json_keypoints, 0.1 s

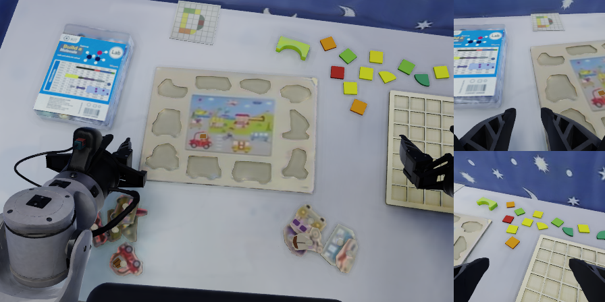R 353 -297 132, 77 24 -59, 27 -96 -3, 82. L 330 195 84, 73 -11 -67, -14 -99 0, 25. Camera 81 -4 794, 33 2 -94, 7 -100 0
{"right": {"points": [260.5, -324.9, 202.6, 339.3, -247.2, 133.3, 367.0, -345.8, 130.1]}, "left": {"points": [242.1, 207.8, 164.4, 326.9, 172.1, 84.0, 333.4, 216.9, 83.8]}}

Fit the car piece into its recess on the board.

{"left": {"points": [239.9, 203.9, 167.8, 312.2, 170.8, 75.3, 318.6, 214.8, 75.1]}}
